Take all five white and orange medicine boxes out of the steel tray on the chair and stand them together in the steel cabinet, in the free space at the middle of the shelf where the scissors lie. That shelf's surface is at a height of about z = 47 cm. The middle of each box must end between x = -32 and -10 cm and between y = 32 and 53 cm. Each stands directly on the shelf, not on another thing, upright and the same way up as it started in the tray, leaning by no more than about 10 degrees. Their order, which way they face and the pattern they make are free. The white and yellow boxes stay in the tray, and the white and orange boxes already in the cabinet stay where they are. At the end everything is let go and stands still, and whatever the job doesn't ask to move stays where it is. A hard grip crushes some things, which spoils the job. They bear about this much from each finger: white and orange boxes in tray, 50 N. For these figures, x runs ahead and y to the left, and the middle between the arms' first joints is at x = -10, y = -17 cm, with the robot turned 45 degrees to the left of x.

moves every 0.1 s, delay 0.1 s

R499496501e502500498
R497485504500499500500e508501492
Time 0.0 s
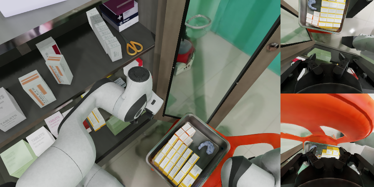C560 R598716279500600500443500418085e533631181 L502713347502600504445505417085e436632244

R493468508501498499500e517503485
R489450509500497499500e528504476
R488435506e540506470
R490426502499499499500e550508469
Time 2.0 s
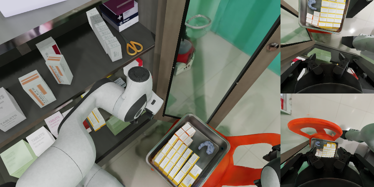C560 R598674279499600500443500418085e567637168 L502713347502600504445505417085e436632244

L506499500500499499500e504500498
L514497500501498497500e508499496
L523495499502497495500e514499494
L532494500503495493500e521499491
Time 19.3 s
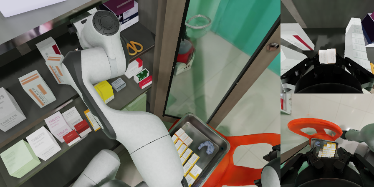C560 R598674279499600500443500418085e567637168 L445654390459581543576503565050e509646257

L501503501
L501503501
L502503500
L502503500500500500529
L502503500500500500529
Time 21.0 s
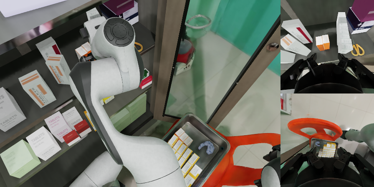C560 R598674279499600500443500418085e567637168 L461647375467582547586505551079e509652242

L530504456497518500500
L532511461497519501500
L534518466497520501500
L532521471498518501500
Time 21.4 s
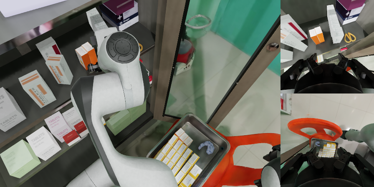C560 R598674279499600500443500418085e567637168 L472649366476584549594507533079e506656232

L531527478498517501500
L530531484498517502500
L531535489498517502500
L523528493499513502500
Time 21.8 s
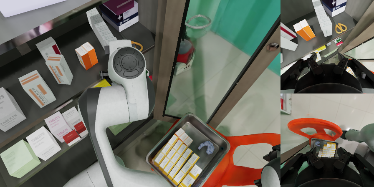C560 R598674279499600500443500418085e567637168 L483658361486586550599509514079e502660224

L523529496499513502500
L524529497500513503500
L528532498500515503500
L523526497500512502500
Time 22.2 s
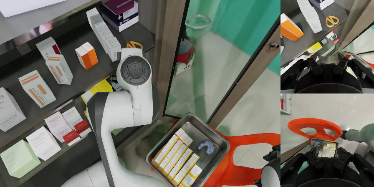C560 R598674279499600500443500418085e567637168 L490666361490587549599510502079e500662222

L523527497500513502500
L525528498500514502500
L529531499500516502500
L523526498500513502500
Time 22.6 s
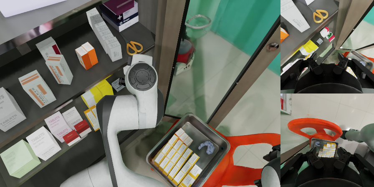C560 R598674279499600500443500418085e567637168 L499676362496588548598512487079e498663219

L525527498500513502500
L526528499499514502500
L531532500499516501500
L525527500499513501500
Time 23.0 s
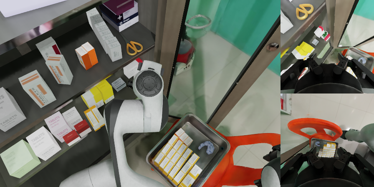C560 R598674279499600500443500418085e567637168 L507684362500588547596514475079e496663218

L526528498499513501500
L528529497499513501500
L532533496498514501500
L526527496499512500500
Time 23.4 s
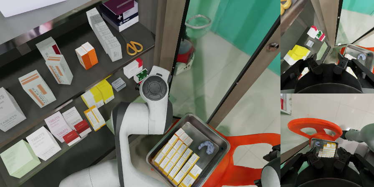C560 R598674279499600500443500418085e567637168 L514692362503589546593515465079e494662217

L526528495499512500500
L527529494499512500500
L530533493499513500500
L525527493499511501500
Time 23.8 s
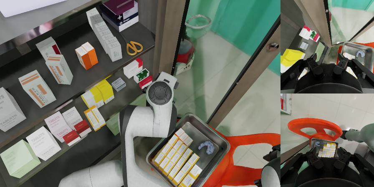C560 R598674279499600500443500418085e567637168 L522701362508589544588515455079e492660217

L526529491500511501500
L527529490500511500500
L530533488500511500500
L524527490500509500500
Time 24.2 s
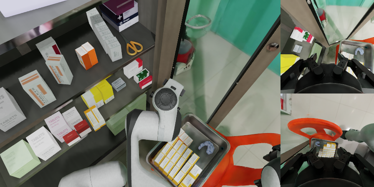C560 R598674279499600500443500418085e567637168 L530711360511590543583515447079e491658218

L524528488500509500500
L526529487500509500500
L529533485500510500500
L524527487500508500500
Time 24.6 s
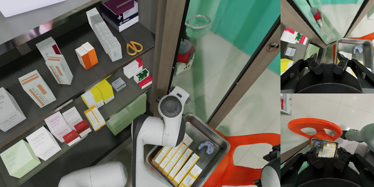C560 R598674279499600500443500418085e567637168 L537720357513590541579515441079e491657218

L524528485501508500500
L524528484501508499500
L527532481501508499500
L522526484501507499500
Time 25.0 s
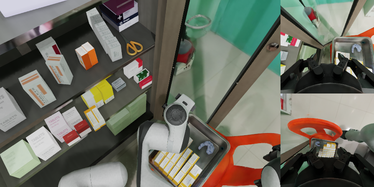C560 R598674279499600500443500418085e567637168 L544729353516590541575516436079e491657219

L522527482501506499500
L523528481501506499500
L526531478501507499500
L522525482501506500500
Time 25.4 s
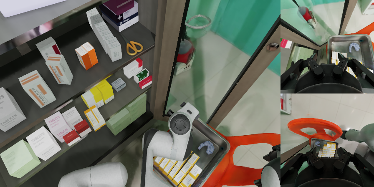C560 R598674279499600500443500418085e567637168 L550738349518589541572516433079e491656219

L523525481501505500500
L524524481501505499500
L526524481501504498500
L524523483501504499500
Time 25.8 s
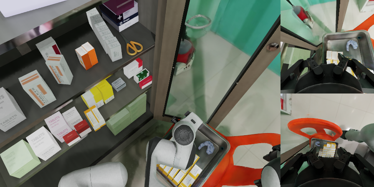C560 R598674279499600500443500418085e567637168 L556747343520589541570517430079e492657219

L519515490501503499500
L517511493
L515508494
L515508494
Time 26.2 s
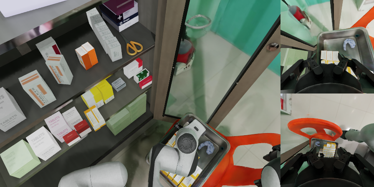C560 R598674279499600500443500418085e567637168 L560753338520588542568518429079e493659219

L514507493500502499500
L514506494
L513505494
L512505495
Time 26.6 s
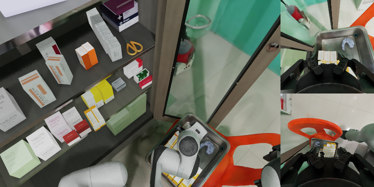C560 R598674279499600500443500418085e567637168 L562756337521588542567518428079e494659219

L512505495
L511504496501501498500
L510502497
L508500498
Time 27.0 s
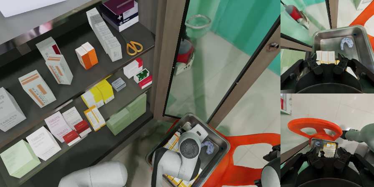C560 R598674279499600500443500418085e567637168 L563758335522588542567518428079e495660219

L507499499
L507498500
L507498500
L506498500
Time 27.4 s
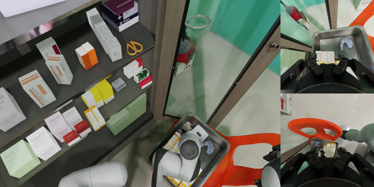C560 R598674279499600500443500418085e567637168 L564758335522588543567518428079e495660219

L504499499
hold
hold
hold
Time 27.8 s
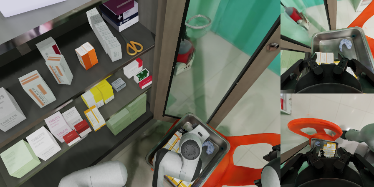C560 R598674279499600500443500418085e567637168 L565757335523587543567518428079e495660219

hold
hold
hold
hold
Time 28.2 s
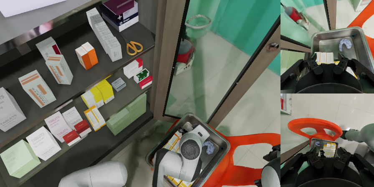C560 R598674279499600500443500418085e567637168 L566757335523588542567517428079e495660219

L499503501500501501460
L498506502500501501460
L498507502500501500460
L499508502500501500460
